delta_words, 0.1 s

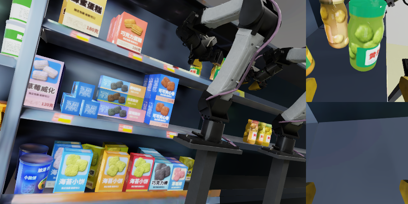R 474 -214 1028, -39 57 72, 89 2 46, 94. L 207 -234 850, 71 31 63, 67 -3 -74, 93. Camera 91, 0 -1 100, 97 -23 0

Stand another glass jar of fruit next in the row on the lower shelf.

R right 0 L right 8 up 8 near 2 tipaway 5 cw 7 tipright 3 open 1
